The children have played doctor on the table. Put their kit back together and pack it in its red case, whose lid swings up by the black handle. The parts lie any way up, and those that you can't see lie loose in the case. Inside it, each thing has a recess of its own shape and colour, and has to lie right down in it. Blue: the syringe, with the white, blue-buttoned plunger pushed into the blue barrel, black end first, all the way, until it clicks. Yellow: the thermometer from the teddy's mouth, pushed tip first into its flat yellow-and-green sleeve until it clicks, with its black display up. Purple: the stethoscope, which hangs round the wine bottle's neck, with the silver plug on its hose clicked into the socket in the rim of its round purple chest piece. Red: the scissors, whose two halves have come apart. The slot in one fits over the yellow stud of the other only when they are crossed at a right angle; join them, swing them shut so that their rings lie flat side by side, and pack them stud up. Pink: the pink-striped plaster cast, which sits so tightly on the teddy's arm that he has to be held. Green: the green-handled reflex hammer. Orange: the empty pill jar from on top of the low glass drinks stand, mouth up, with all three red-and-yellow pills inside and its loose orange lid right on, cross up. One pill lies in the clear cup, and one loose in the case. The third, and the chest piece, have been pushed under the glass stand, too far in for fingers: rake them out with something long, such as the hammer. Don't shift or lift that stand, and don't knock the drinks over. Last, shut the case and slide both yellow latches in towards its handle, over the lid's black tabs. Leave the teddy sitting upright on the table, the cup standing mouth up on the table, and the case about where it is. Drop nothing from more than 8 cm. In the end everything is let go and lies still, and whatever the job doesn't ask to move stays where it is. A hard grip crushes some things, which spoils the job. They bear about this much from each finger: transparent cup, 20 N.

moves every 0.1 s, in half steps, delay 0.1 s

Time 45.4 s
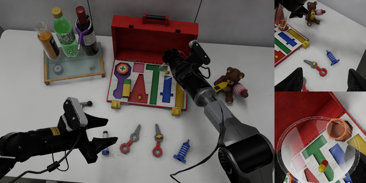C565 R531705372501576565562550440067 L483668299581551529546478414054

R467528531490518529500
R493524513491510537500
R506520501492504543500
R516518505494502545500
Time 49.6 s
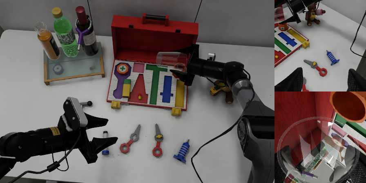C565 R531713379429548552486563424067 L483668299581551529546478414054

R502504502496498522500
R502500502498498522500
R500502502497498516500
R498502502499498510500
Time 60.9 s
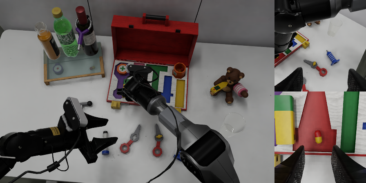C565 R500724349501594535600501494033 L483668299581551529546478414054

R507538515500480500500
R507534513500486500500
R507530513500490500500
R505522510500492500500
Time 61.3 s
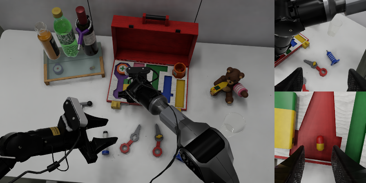C565 R500730351498594535600501504033 L483668299581551529546478414054

R507518507
R507516509
R507518509
R507516509
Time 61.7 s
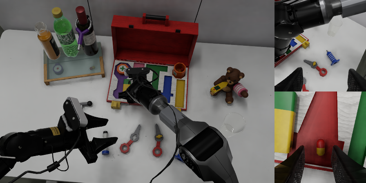C565 R500732352497594535600500507033 L483668299581551529546478414054

R505514510
R503512512
R503506512
R503502510
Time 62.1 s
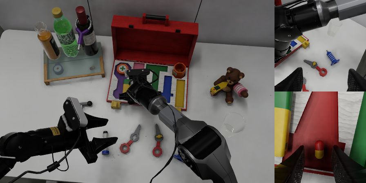C565 R501735352498594534600500507033 L483668299581551529546478414054

R503496510
R503496510
R503496510
R503496510
R503496508502500502467
R501498506502500500467
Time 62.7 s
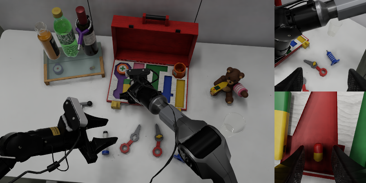C565 R501735353497594534600500507025 L483668299581551529546478414054

R498498502502500500482
R500500500500500500491
R500500500500500500491
R500500500500500500491
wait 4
R500482498
R500466498
R517448513502498502491
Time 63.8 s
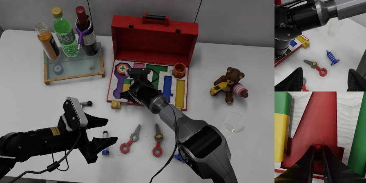C565 R501735353497594535600501507010 L483668299581551529546478414054

R532434527504496504491
R563436551511492507491
R586444565515490507491
R601450572519488506491
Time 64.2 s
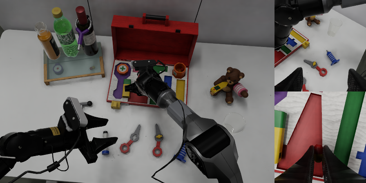C565 R507727359494592538599503510010 L483668299581551529546478414054

R602456567520488504491
R604456561522488502491
R603454557524488502491
R601456549524490500491
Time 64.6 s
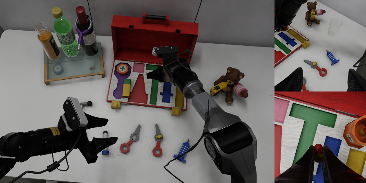C565 R525720370489588547599503516010 L483668299581551529546478414054

R598460544524492498491
R563486527516494499491
R529508512508496499491
R508518501
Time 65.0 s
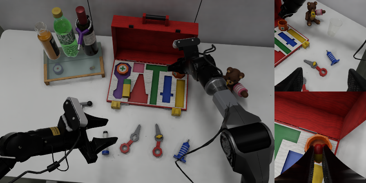C565 R540716378488582556598500520010 L483668299581551529546478414054

R496520496
R496518496
R496514496
R496510496
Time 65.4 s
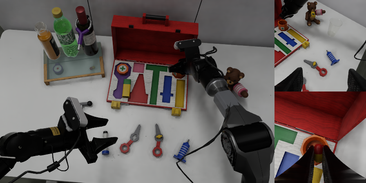C565 R540718378488581557598500520010 L483668299581551529546478414054

R496508496
R494508495
R494508495
R496506496
R498504498
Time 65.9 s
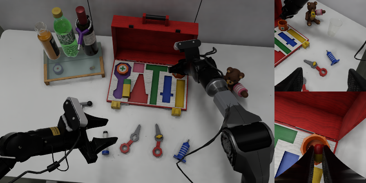C565 R540719378488581557598500520010 L483668299581551529546478414054

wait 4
R498506500
R496512500
R494512501
R494514501
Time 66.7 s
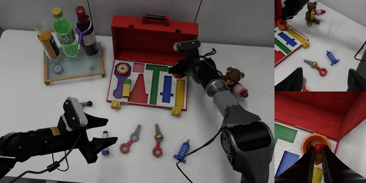C565 R540720378488582557598501520010 L483668299581551529546478414054

R492514503
R494512503
R496508502
hold
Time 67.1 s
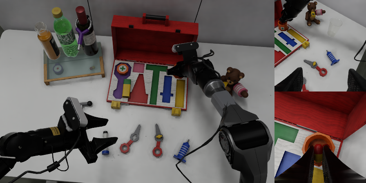C565 R539722378487582556598501521010 L483668299581551529546478414054

R500500502502500500514
R500498500502500500508
R500498500502500500505
hold
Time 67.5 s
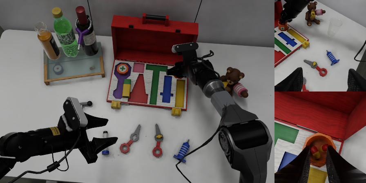C565 R539723378487581557598501521019 L483668299581551529546478414054

hold
hold
hold
hold
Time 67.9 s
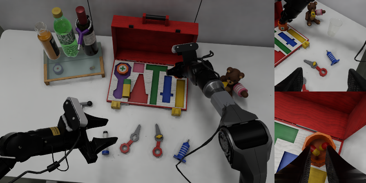C565 R539723378487581557598501521018 L483668299581551529546478414054

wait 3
R503482490
R504468480
R506458471
R505456469
R506472477 L496526502489494507500
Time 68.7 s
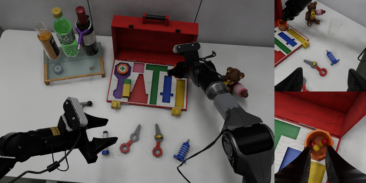C565 R539718375487581558598501521018 L483668299581551529546478414054

R503488486 L493554507475488514500
R503500492 L481590510460476526500
R501504492 L473614510449468533500
R501504494 L461624509445460537493
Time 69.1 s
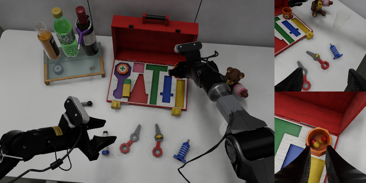C565 R540715373487580558598501521018 L481675301574561529555471422054

R501504494 L451626508447454539493
R502502496 L443618509453450540492
L437616512457446542500
L429612514465442541495
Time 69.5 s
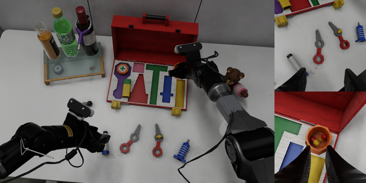C565 R540715373487581557598501521018 L473693304551582526579467449045

L423610515472438543500
L421612515480438542500
L421614515486438543500
L430604508491450537500
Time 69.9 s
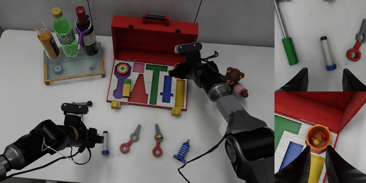C565 R540716373487581557598501521018 L461710307522594526597482485041

L444590505495460531500
L462568499498476520500
L474552496499484514500
L485532493499494508500
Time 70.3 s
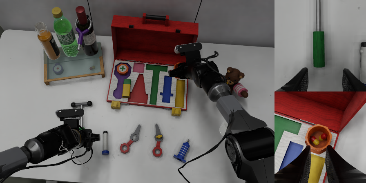C565 R540716373487581557598501521018 L452723308500597526600498508041

L493520493
L497512492
L497512492
L497510492
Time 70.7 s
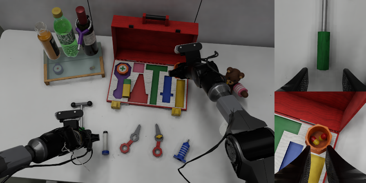C565 R540716373487581557598501521018 L451725308497597526599500511041

L497510492
L497508494
L500506496
hold
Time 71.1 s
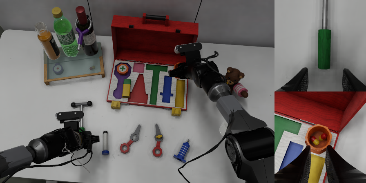C565 R540716373487581557598501521018 L451726308497597525600501510041

hold
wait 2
L497518506
L495532510
L495534512
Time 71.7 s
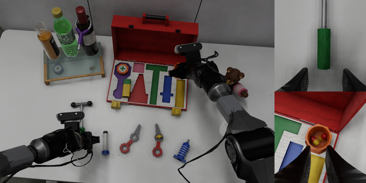C565 R540716373487581557598501521018 L451728307497597525600501509041

L495530512
L495526512
L495524512
L497514508
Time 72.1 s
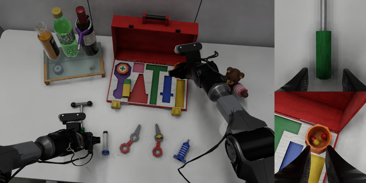C565 R540716373487581557598501521018 L451733309497597525600501508041

L497512506
L497514506
L495516506
L495512506
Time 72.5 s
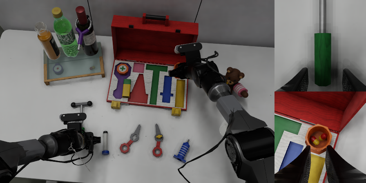C565 R540716373487581557598501521018 L451736310497597525600501508041

L495510506
L495510506
L494508505
L496504504
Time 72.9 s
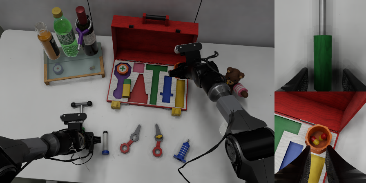C565 R540716373487581557598501521018 L451737310497597525600501508041

L496502502
L496500502
L496500502
L496500502
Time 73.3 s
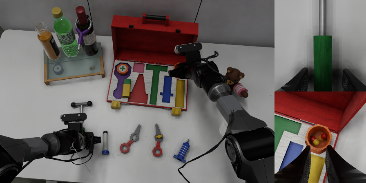C565 R540716373487581557598501521018 L451738310497597525600501508041

L496500502500496500460
L496500502500498500460
L498500500500498500474
L498500500500498500480
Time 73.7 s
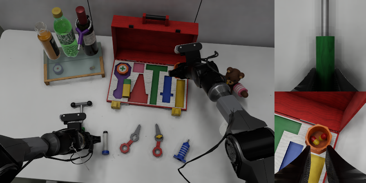C565 R540716373487581557598501521018 L450738311497597525600501509020

L500500500500500500480
L500500500500500500481
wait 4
L500482500
L502464500
L502452526502498500490
L501446554502494500490
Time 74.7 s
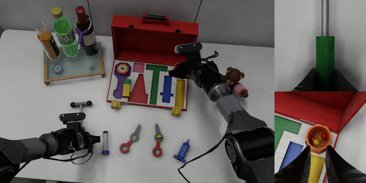C565 R540716373487581557598501521018 L450736310497597525600501509020

L496458593502492500490
L492470615502492498490
L490498595500494498490
L492522567
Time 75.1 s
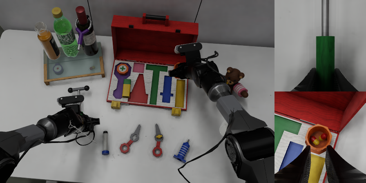C565 R540716373487581557598501521018 L449731325496597526599500514020

L497528532
L504524518
L509512513
L509504513
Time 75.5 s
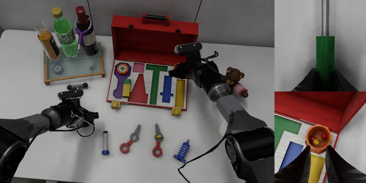C565 R540716373487581557598501521018 L447736329495597522599502515020

L507500511
L505498508
L505496508
L505496508
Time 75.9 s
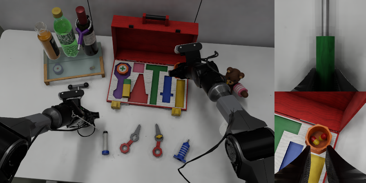C565 R540716373487581557598501521018 L448737329495597523599501515020

L505496506
L505496506
L503496506
L502496504
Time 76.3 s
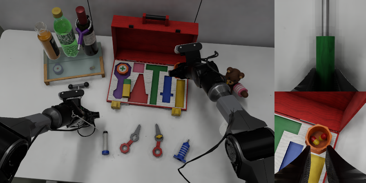C565 R540716373487581557598501521018 L448737330496597524599500515020

L502496504
L502496504
L502496504
L502498502
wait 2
L502502500
L504504500502498500490
L504508500
L502510500502496502490
L502510496
L501510494
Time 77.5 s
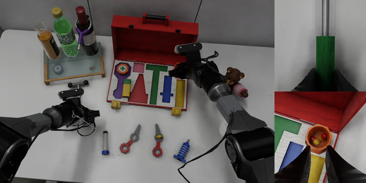C565 R540716373487581557598501521018 L448737331496596526598500517020

L498508500
L495506510
L494506519
L494504527
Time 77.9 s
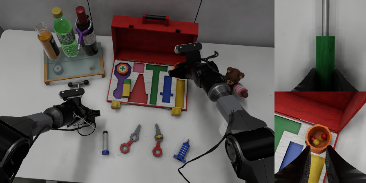C565 R540716373487581557598501521018 L448737332495596527599500517020

L492504529
L489504531
L487506533
L487504535
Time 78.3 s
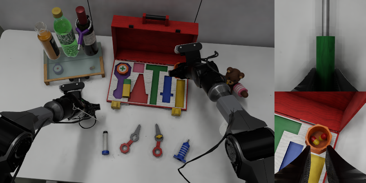C565 R540716373487581557598501521018 L448737339497596528599499516020

L487504533
L487504531
L487504533
L487504533
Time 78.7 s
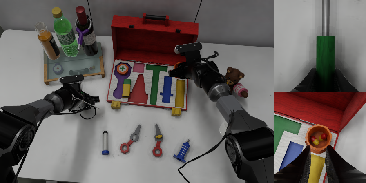C565 R540716373487581557598501521018 L447737346497596528599499516020

L488504529
L490504525
L490506519496498502490
L491506517
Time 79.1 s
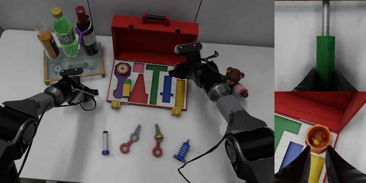C565 R540716373487581557598501521018 L446737352496596528599499516020

L493506507
L494506499
L508506495
L520506496
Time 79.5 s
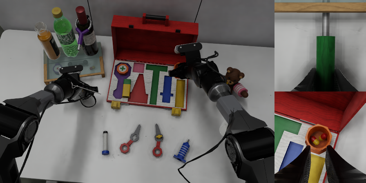C565 R540716373487581557598501521018 L445737354496596528599500517020

L528506498
L534506495
L534506495
L532506495496500500490
